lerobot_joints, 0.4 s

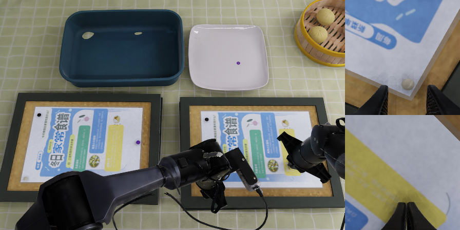R joints -3 87 -42 -1 44 46, 253 -309 42, 9 0 -100, -73 -68 -6, 0. L joints -66 119 -92 2 62 -2, 192 -87 52, 3 -7 -100, -89 -45 0, 30. Camera 3 -7 866, 41 1 -91, 2 -100 0
{"right_j1.pos": -2.9, "right_j2.pos": 87.2, "right_j3.pos": -42.4, "right_j4.pos": -0.9, "right_j5.pos": 44.2, "right_j6.pos": 46.0, "right_grip.pos": 0, "left_j1.pos": -65.7, "left_j2.pos": 118.6, "left_j3.pos": -91.6, "left_j4.pos": 1.8, "left_j5.pos": 62.3, "left_j6.pos": -1.9, "left_grip.pos": 31}

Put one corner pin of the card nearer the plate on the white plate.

{"right_j1.pos": -3.2, "right_j2.pos": 88.5, "right_j3.pos": -42.4, "right_j4.pos": -0.5, "right_j5.pos": 43.5, "right_j6.pos": 46.3, "right_grip.pos": 0, "left_j1.pos": -65.7, "left_j2.pos": 119.4, "left_j3.pos": -89.5, "left_j4.pos": 2.2, "left_j5.pos": 59.0, "left_j6.pos": -2.1, "left_grip.pos": 32}
